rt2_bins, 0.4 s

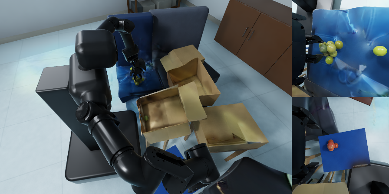R 352 -483 215, 0 0 -100, -3 100 0, 105. L 314 419 60, 2 -18 -98, 100 8 0, 43. Camera 110 -566 1126, 17 57 -80, 96 -28 0

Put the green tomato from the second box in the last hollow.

0 128 128 128 128 128 128 0 127 169 156 146 133 152 126
